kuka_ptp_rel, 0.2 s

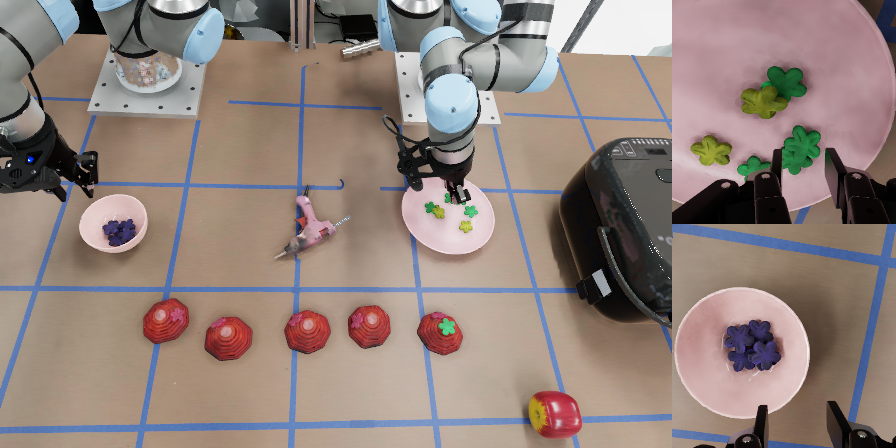R joints 67 -94 128 -125 -89 -33, 417 -400 121, 0 0 -100, 18 -98 0, 43. L joints -90 -93 -137 -46 108 77, 347 324 49, -11 31 -94, -98 -21 4, 32. Camera 857 11 802, -49 7 -87, 2 100 7

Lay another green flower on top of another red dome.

R: GRIP(43.5)
L: PTP_REL {A1 -0.04, A2 -0.60, A3 -0.33, A4 0.95, A5 0.28, A6 -0.02}
L: GRIP(32.8)
